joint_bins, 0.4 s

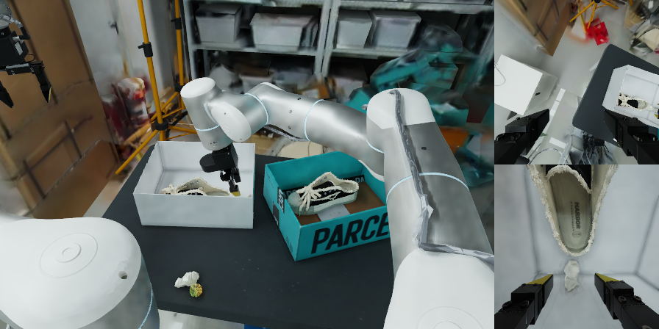R joints -124 4 21 58 -92 -1 45, 842 187 94, 5 -26 -96, 99 17 0, 60. L joints 91 85 -39 61 108 -35 -89, 714 721 425, 1 -3 -100, 46 -89 3, 84. Camera 64 5 830, 77 15 -63, 19 -98 0

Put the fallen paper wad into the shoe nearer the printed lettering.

123 125 122 125 132 134 130 179 128 128 128 128 128 128 128 255
